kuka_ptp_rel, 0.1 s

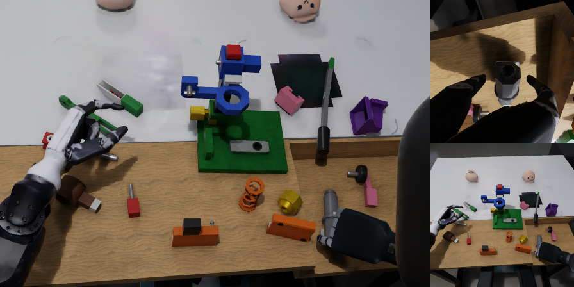R joints -23 -53 61 -20 -75 -5 12, 335 -192 -32, 44 -9 -89, 21 98 0, 51, tips -3 89 170, -5 157 186, -16 93 120, -33 96 122, -55 97 120. L joints -21 45 -23 4 -38 -5 -1, 488 220 158, 19 -98 -2, 97 18 15, 31, tips 0 110 158, 0 164 168, 8 104 106, 27 105 107, 46 109 110. Camera 3 195 849, 53 -16 -83, -9 -99 13

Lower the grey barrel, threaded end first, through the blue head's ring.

R: PTP_REL {A1 -0.14, A2 0.37, A3 0.04, A4 0.79, A5 -0.10, A6 0.03, A7 -0.43}
R: GRIP(57.6)
L: GRIP(37.1)
